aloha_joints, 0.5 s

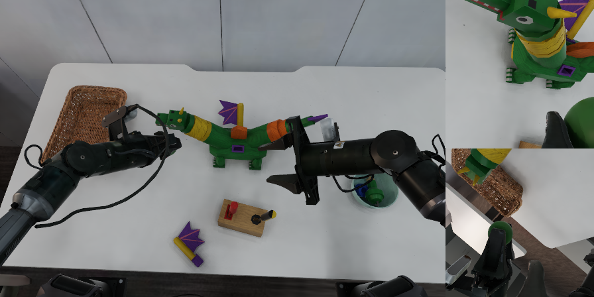R joints 19 71 -54 51 54 52, 239 -78 299, 21 77 -60, -75 -27 -60, 59. L joints -15 73 -45 -44 33 5, 302 140 248, 49 -51 -70, 2 -80 60, 44. Camera -3 -1 855, 44 3 -90, 1 -100 -3
[-0.256, 1.276, -0.790, -0.767, 0.569, 0.085, 0.44, 0.338, 1.239, -0.936, 0.884, 0.941, 0.906, 0.60]

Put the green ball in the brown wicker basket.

[0.098, 1.631, -1.019, -0.646, 0.652, 0.408, 0.00, 0.336, 1.237, -0.932, 0.865, 0.934, 0.901, 0.61]
